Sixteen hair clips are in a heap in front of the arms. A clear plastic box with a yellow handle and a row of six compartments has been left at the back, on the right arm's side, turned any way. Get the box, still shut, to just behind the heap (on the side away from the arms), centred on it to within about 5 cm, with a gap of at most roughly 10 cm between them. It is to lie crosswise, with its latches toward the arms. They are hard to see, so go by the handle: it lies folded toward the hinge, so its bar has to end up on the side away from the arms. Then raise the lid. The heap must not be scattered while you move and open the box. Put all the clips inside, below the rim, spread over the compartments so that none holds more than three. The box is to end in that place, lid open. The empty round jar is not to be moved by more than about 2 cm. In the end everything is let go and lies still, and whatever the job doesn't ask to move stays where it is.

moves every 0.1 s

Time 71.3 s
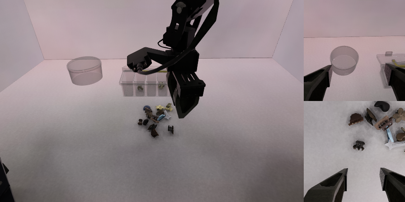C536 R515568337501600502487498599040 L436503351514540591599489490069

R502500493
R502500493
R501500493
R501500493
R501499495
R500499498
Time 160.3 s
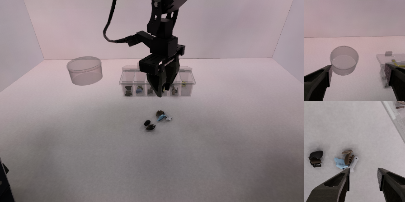C536 R506569356502600500558499581033 L436503351514540591599488490069

R484496464501518500500
R485496466501516500506
R488496470501513501506
R490496476501511501500
R494495485501506501500
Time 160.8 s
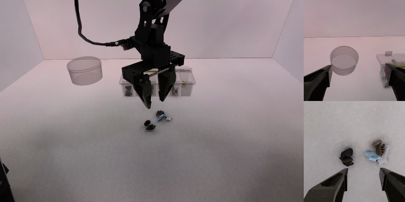C536 R500569344502600500576499564039 L436503351514540591599488490069

R494496487500504501500
R495496487500505501500
R495496486501505500500
R495496487501504500500
R495496488501503501500
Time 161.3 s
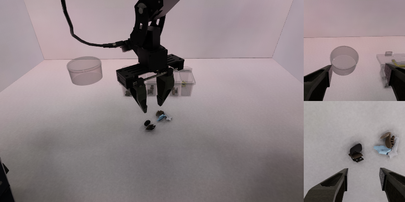C536 R498569340502600500582499557039 L436503351514540591599488490069

R495496490501503501500
R496496489500503500500
R497496490500502500500
R498496493
R499496495
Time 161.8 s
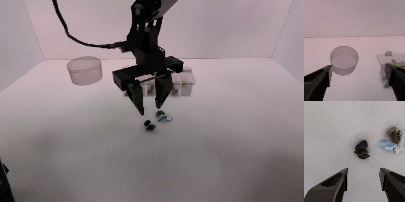C536 R497569337502600500585499553039 L436503351514540591599488490069

R499496496
R500497496
R499497497
R499498498
hold
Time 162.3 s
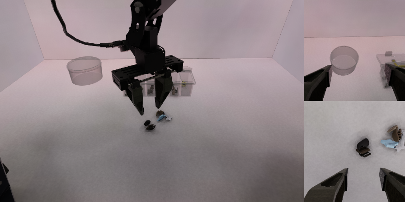C536 R497568337501600500584499554039 L436503351514540591599488490069

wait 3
R495512507
R490525513
R491528514
R495529511
R498531509
